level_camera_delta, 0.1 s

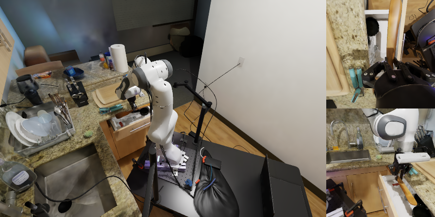R -265 924 1012, 1 100 -1, 52 -2 -85, 27. Camera 1134, 0 67 74, 100 0 0

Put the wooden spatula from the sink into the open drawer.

R499559515501497502473
